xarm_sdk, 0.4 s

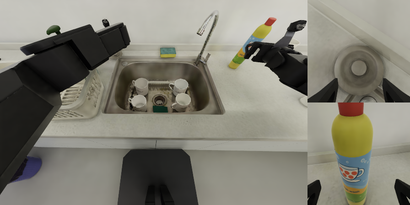R 656 -469 151, 95 -19 -25, -20 -98 0, 94. L 814 253 63, 56 41 -72, 59 -81 0, 58. Base. Camera 220 24 413, 51 -1 -86, -2 -100 0
right.set_servo_cartesian([656.3, -469.1, 150.7, -179.5, -75.7, -11.9])
right.set_gripper_position(798)
left.set_servo_cartesian([814.1, 252.9, 63.3, 179.6, -43.8, 36.6])
left.set_gripper_position(491)
base.move(0.0, 0.0, 0.0)

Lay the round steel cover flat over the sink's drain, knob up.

right.set_gripper_position(810)
left.set_servo_cartesian([834.8, 278.4, 44.9, 180.3, -41.8, 35.5])
left.set_gripper_position(487)
base.move(0.0, 0.0, 0.1)
